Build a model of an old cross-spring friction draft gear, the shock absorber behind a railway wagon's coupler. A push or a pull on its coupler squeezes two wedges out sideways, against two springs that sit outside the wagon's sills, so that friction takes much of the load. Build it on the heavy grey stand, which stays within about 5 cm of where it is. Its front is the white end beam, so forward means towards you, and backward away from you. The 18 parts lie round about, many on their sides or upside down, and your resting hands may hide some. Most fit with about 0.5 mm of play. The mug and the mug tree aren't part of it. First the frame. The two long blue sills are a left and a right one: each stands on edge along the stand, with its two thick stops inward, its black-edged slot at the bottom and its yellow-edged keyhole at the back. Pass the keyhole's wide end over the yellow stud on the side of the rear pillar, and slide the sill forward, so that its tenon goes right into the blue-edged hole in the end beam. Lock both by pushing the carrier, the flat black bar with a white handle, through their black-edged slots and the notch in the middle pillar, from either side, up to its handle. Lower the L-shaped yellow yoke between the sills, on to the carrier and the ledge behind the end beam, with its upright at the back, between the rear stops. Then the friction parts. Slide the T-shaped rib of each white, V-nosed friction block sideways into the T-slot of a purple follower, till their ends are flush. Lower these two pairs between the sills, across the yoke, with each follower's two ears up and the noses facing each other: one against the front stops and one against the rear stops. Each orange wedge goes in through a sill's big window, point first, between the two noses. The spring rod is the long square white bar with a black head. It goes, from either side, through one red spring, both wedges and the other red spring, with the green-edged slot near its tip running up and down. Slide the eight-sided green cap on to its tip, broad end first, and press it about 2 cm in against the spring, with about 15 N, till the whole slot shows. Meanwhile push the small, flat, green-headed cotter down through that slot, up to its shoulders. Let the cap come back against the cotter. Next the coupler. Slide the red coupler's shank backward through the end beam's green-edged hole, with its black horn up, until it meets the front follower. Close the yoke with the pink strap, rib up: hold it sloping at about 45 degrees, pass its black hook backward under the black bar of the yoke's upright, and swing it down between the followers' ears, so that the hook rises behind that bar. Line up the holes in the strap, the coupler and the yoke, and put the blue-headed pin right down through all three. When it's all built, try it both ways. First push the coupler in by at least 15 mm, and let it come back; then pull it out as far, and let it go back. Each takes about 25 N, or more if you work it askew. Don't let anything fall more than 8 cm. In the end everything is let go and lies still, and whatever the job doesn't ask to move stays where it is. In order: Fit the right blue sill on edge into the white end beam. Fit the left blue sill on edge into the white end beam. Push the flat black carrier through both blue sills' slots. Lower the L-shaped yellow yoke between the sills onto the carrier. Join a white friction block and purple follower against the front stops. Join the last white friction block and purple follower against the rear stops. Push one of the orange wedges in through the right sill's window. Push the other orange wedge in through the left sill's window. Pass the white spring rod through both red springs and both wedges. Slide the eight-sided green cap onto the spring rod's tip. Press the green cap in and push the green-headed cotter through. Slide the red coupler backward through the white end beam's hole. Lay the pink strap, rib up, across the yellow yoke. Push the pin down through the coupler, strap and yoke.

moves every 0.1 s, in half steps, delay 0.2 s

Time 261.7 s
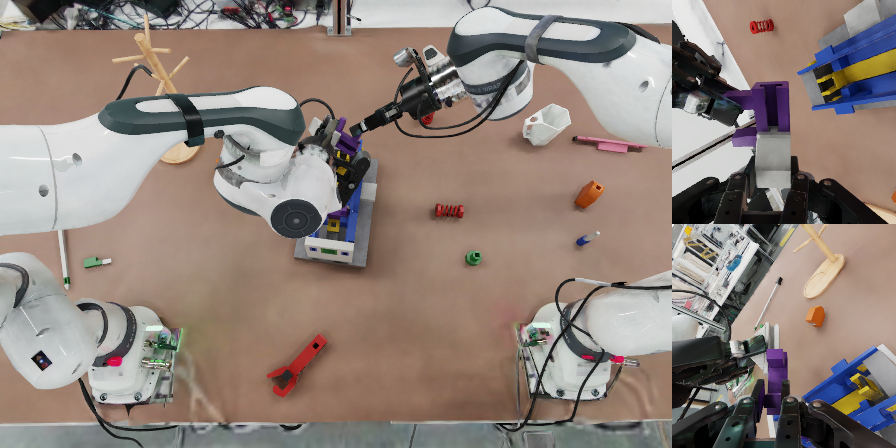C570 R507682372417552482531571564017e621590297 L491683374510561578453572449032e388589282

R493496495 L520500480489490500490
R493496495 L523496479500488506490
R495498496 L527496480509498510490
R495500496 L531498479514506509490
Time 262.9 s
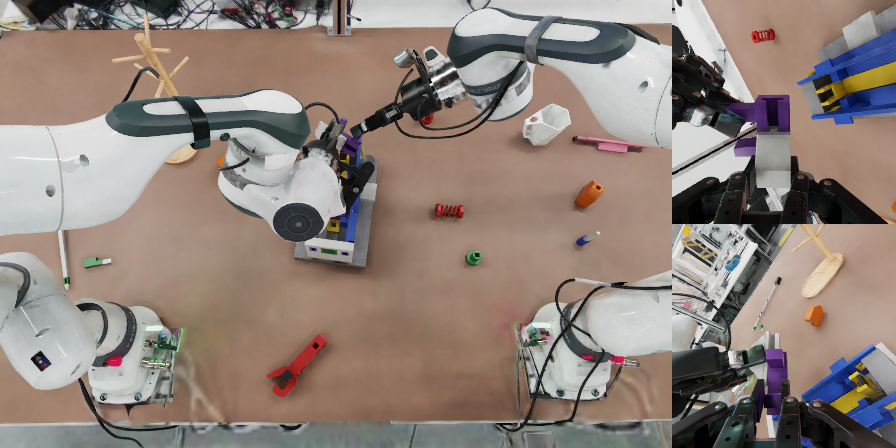C570 R507682372417553482531571564017e621590297 L494684372512561579454574450032e390589283

R496498499 L528502481490498503490
L527506484492500504490
R503504499 L524508487492500504490
R504506500 L521508490492500504490
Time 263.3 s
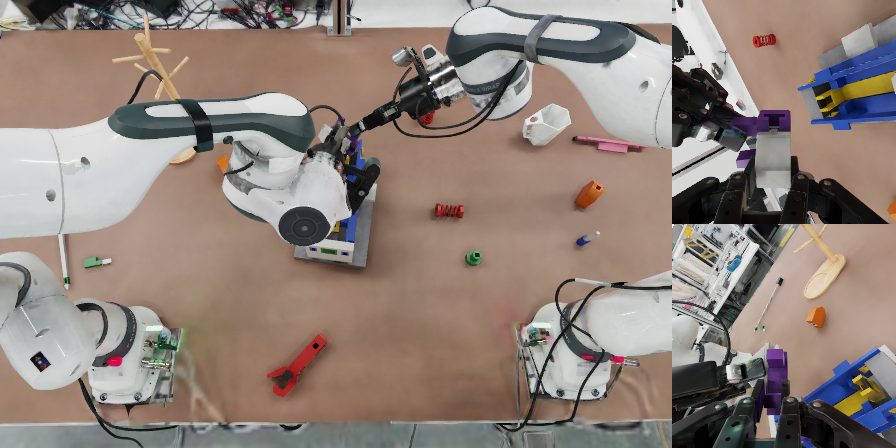C570 R506681372417552482531571564017e621590297 L496683369512561578455574449032e390589283

R503506499 L515508493492498504490
R503506499 L512506496492498504490
R503506499 L507506498492498504490
R503506499 L506506500492498504490
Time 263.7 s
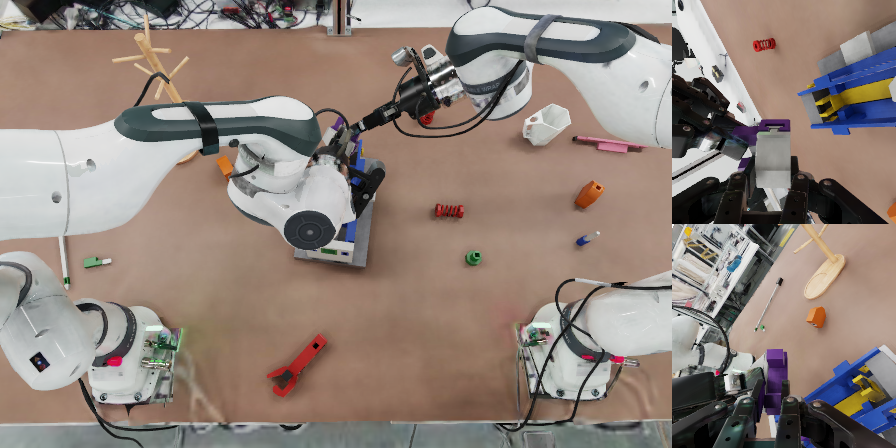C570 R506681372417552482531571564017e621590297 L498683368512561578455573450032e391589283

R503504499 L504506501492498504490
R503504499 L504506501492498504490
R503504499 L502504501494498504490
hold
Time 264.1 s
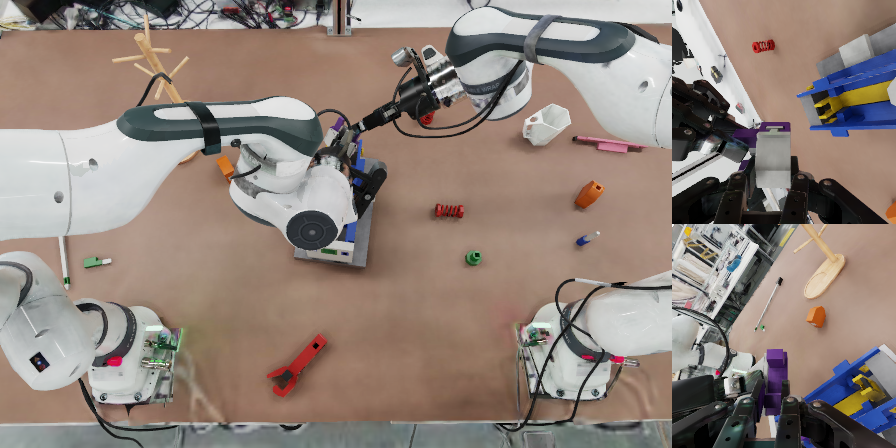C570 R506681372417552482531571563017e621590297 L499684367512562577455573449032e392590283

hold
hold
hold
hold
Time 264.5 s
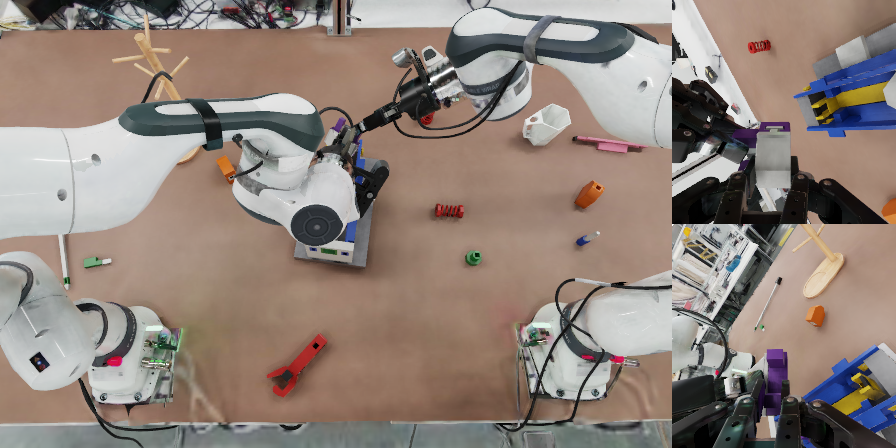C570 R506682372417552482531571563017e621590297 L499684368511564576454571447032e392590284

hold
L491502501500500500514
L480502501502498501509
L484500498502498501509
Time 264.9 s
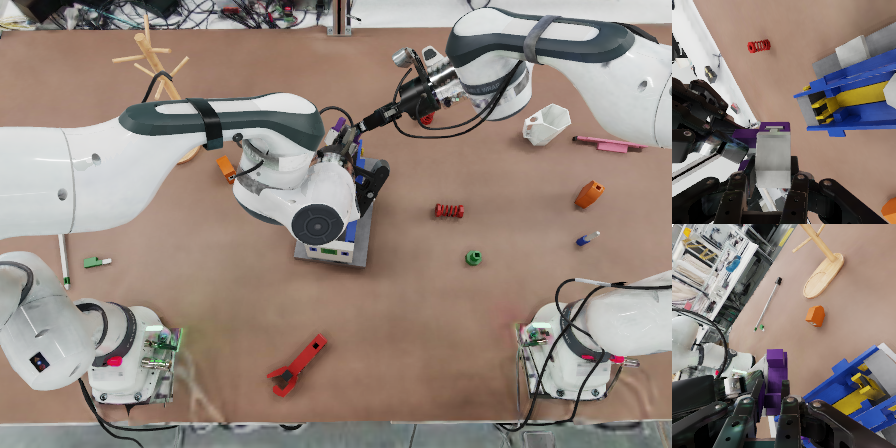C570 R506682372417552482531571563017e621590297 L499684368511564576454571447032e392590284

L485498494502498501505
L489494490
L490492486
L492488482
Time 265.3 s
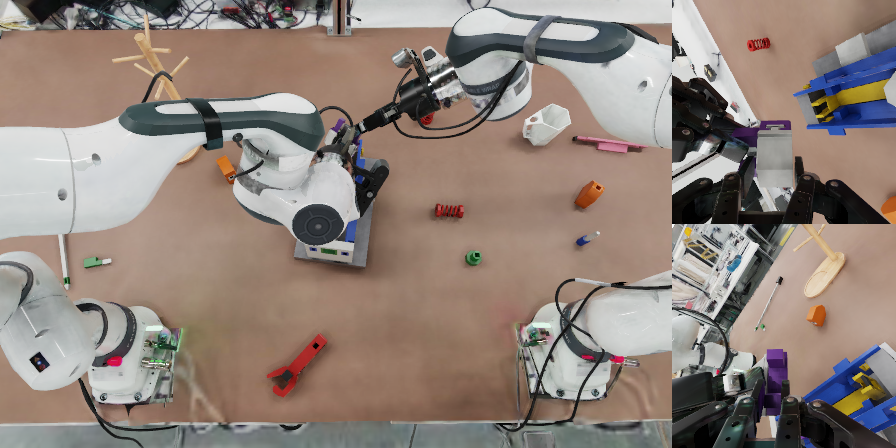C570 R506682371417552481531572563017e621590297 L499684368510564576454571447041e392590284

L490484479501500498500
L488474470
L484464462
L477446447
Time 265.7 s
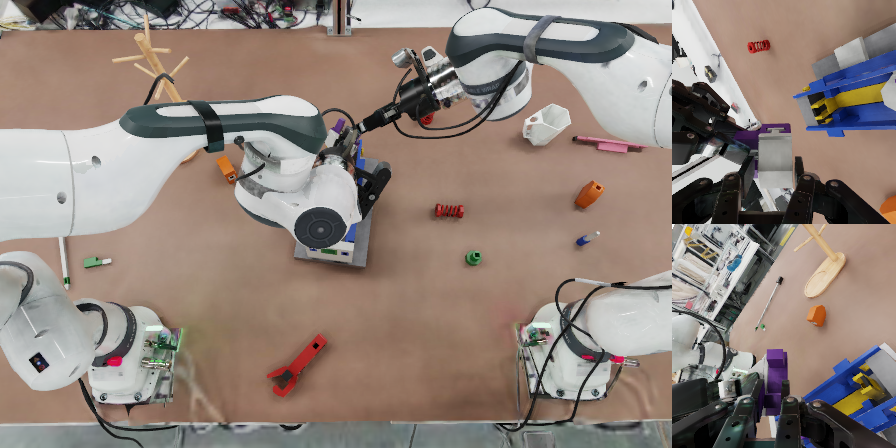C570 R506682371417552481530571563017e621590297 L500684366510564576454571446041e392590283

L473432435501500496500
L464410476491492484500
L455394524482486474500
R500508500508500496490 L443396592471474462529
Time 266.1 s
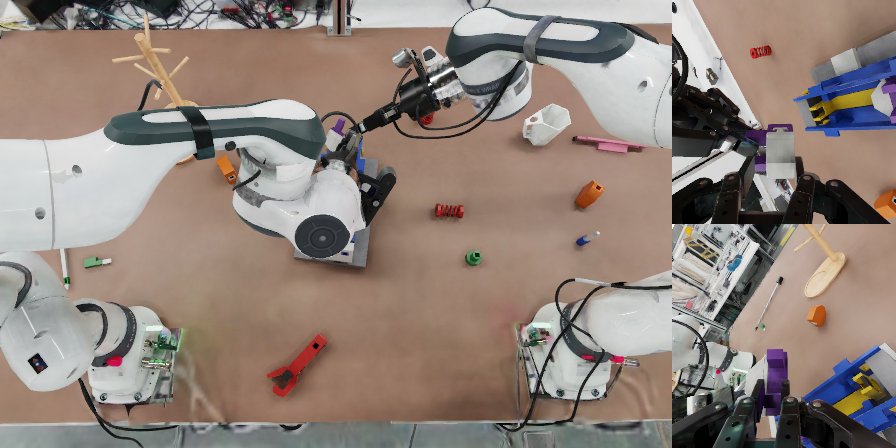C570 R506682371417552481530571563017e621590297 L501676359511566575455570445041e388589280

R498518499515498495490 L442406641463468450529
R494528498523494489490 L426430656457460444529
R491534495531492486490 L412452653452454444518
R489540494540486478490 L394470625450450445506
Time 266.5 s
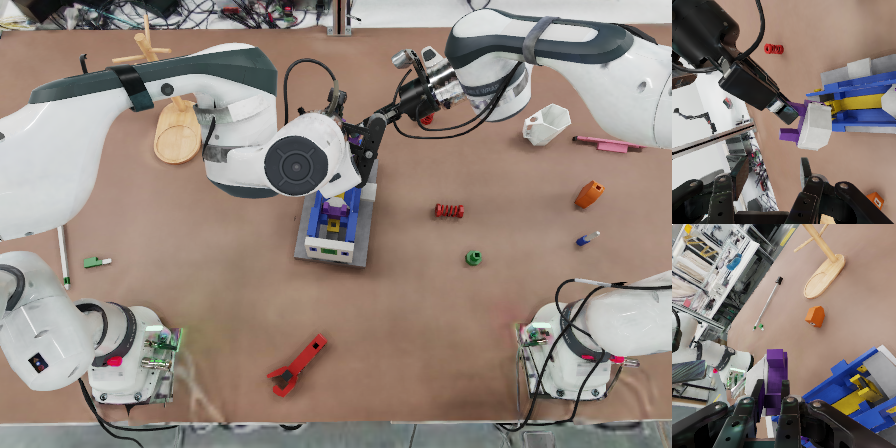C570 R506683371417553483530569566017e621590297 L495663370514575565475566429059e382587278

R490546492548480473490 L384480602448448449500
R489550494557474468490 L376490578449444454500
R489554496562470463490 L363496565447442459500
R490558498563466461490 L354514542443438464500
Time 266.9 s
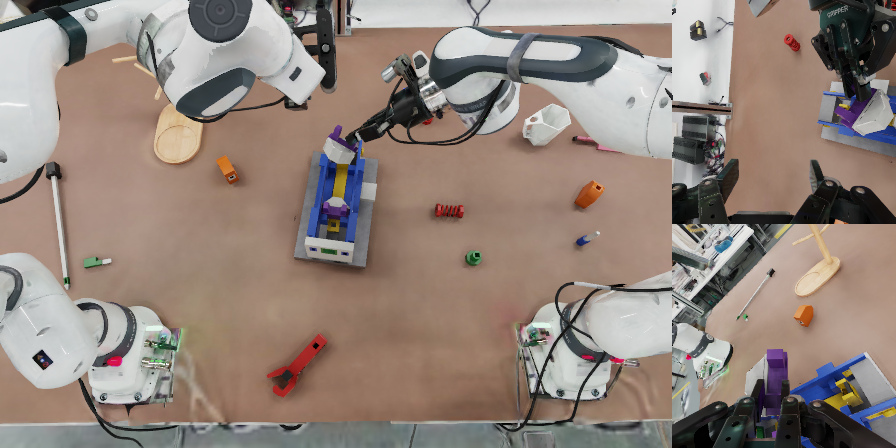C570 R505688370423563489531552580017e619590296 L481659390521586545510544411070e379587281

R489560500561464461490 L349526528441438470500
R490558505554466464490 L350550507439436474500
R491556507543472469490 L352570490438434477500
R492556510527482478490 L360594468438432484500
